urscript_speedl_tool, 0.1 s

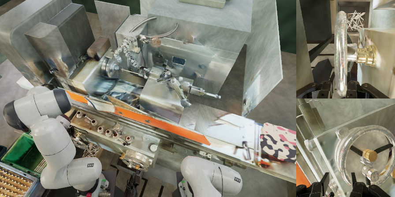R -100 1186 217, 15 29 94, -45 87 -19, 44. L -581 1182 458, 13 99 -3, 36 -2 93, 23. Camera 1169, -1 82 57, 100 2 0

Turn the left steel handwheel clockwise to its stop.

speedl(in_tool([0.000, 0.000, 0.000, 0.00, 0.00, 0.00]), a=5) # right
rq_move(127) # right
speedl(in_tool([-0.021, -0.001, 0.011, -0.04, 0.08, -0.04]), a=5) # left
rq_move(217) # left
